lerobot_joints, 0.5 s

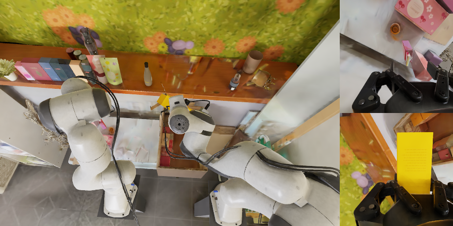R joints 23 -31 25 -152 -35 146 12, 368 -1 464, 65 -4 -76, -65 48 -59, 61. L joints 11 15 15 -145 -15 168 8, 432 549 188, 12 9 -99, -52 86 1, 75. Camera -148 35 1288, 51 2 -86, 7 -100 2
{"right_j1.pos": 23.5, "right_j2.pos": -31.2, "right_j3.pos": 25.0, "right_j4.pos": -152.2, "right_j5.pos": -35.0, "right_j6.pos": 145.8, "right_j7.pos": 12.1, "right_grip.pos": 69, "left_j1.pos": 11.2, "left_j2.pos": 14.9, "left_j3.pos": 15.0, "left_j4.pos": -144.9, "left_j5.pos": -15.2, "left_j6.pos": 167.8, "left_j7.pos": 7.8, "left_grip.pos": 86}

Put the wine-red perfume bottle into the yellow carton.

{"right_j1.pos": 23.5, "right_j2.pos": -31.2, "right_j3.pos": 25.0, "right_j4.pos": -152.2, "right_j5.pos": -35.0, "right_j6.pos": 145.8, "right_j7.pos": 12.1, "right_grip.pos": 23, "left_j1.pos": 14.5, "left_j2.pos": 18.2, "left_j3.pos": 12.2, "left_j4.pos": -142.3, "left_j5.pos": -19.0, "left_j6.pos": 169.9, "left_j7.pos": 9.3, "left_grip.pos": 86}
